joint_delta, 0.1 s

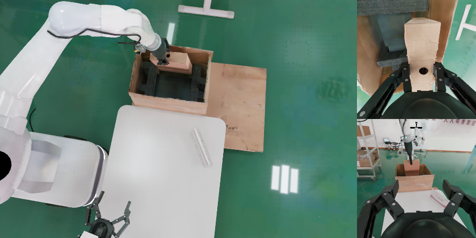R joints 61 -37 -19 75 -43 -84 11, 374 -37 475, 16 98 -12, 99 -15 8, 95. L joints -144 37 149 -52 67 65 100, 420 600 262, 18 24 -96, -3 97 24, 43. Camera 570 30 1416, -4 24 -97, 98 18 0

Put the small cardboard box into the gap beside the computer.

L562488473581465494568457
